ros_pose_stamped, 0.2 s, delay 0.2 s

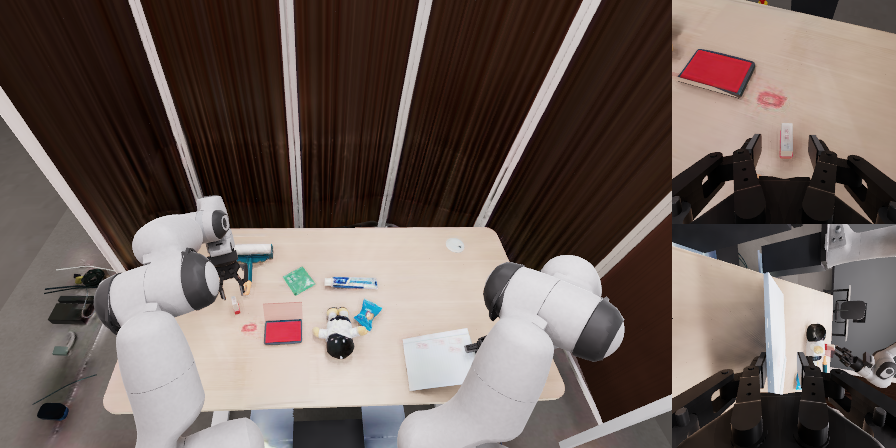R 316 -436 94, -3 90 -43, 2 44 90, 31. L 526 318 83, -56 -18 -81, -31 95 1, 49. Camera -105 19 1128, 67 -4 -74, -2 -100 3
right_pose: {position: {x: 0.3159, y: -0.4365, z: 0.0939}, orientation: {x: 0.002, y: -0.847, z: -0.531, w: 0.019}}
right_gripper: {position: 0.0311}
left_pose: {position: {x: 0.5264, y: 0.3178, z: 0.0827}, orientation: {x: 0.152, y: -0.938, z: 0.044, w: 0.307}}
left_gripper: {position: 0.0494}

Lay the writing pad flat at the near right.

right_pose: {position: {x: 0.3224, y: -0.4496, z: 0.0525}, orientation: {x: 0.008, y: -0.842, z: -0.539, w: 0.006}}
right_gripper: {position: 0.0498}
left_pose: {position: {x: 0.5115, y: 0.3153, z: 0.0662}, orientation: {x: 0.147, y: -0.942, z: 0.045, w: 0.299}}
left_gripper: {position: 0.0444}
